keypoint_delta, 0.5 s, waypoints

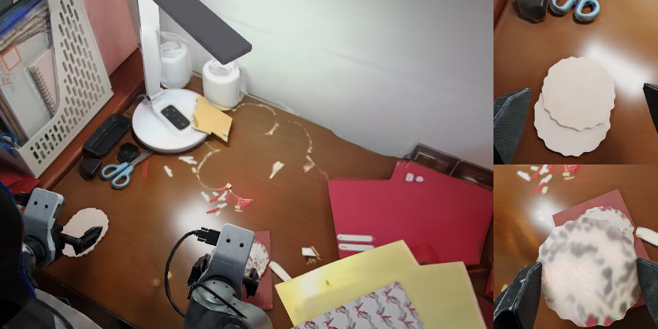R -26 686 286, 10 73 68, 95 12 -28, 66. L -300 709 371, 27 63 73, 95 -3 -32, 81. Camera 759, 0 82 58, 100 0 0

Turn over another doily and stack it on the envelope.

R496512483539508496517485498 L497500500498507498488501499
